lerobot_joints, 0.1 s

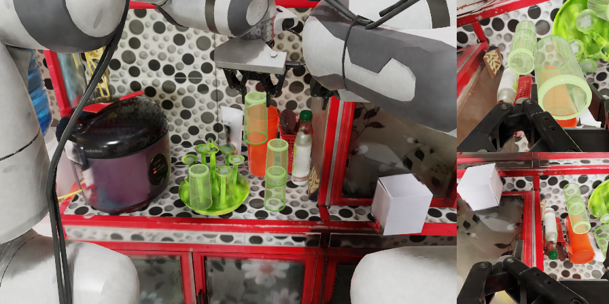R joints 3 -62 10 -160 5 127 8, 354 -177 407, 49 0 -87, 2 100 2, 87. L joints -9 1 -18 -116 4 130 -15, 553 -16 322, 22 -5 -98, 26 97 1, 53. Camera -308 -6 738, 84 6 -54, 5 -100 -2
{"right_j1.pos": 2.5, "right_j2.pos": -61.7, "right_j3.pos": 10.1, "right_j4.pos": -159.8, "right_j5.pos": 4.8, "right_j6.pos": 127.3, "right_j7.pos": 7.8, "right_grip.pos": 100, "left_j1.pos": -8.8, "left_j2.pos": 1.4, "left_j3.pos": -17.9, "left_j4.pos": -115.6, "left_j5.pos": 3.6, "left_j6.pos": 129.8, "left_j7.pos": -14.9, "left_grip.pos": 60}

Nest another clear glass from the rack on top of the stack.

{"right_j1.pos": 2.5, "right_j2.pos": -61.7, "right_j3.pos": 10.1, "right_j4.pos": -159.8, "right_j5.pos": 4.8, "right_j6.pos": 127.3, "right_j7.pos": 7.8, "right_grip.pos": 100, "left_j1.pos": -10.5, "left_j2.pos": 6.2, "left_j3.pos": -19.0, "left_j4.pos": -107.0, "left_j5.pos": 5.2, "left_j6.pos": 124.6, "left_j7.pos": -18.0, "left_grip.pos": 14}
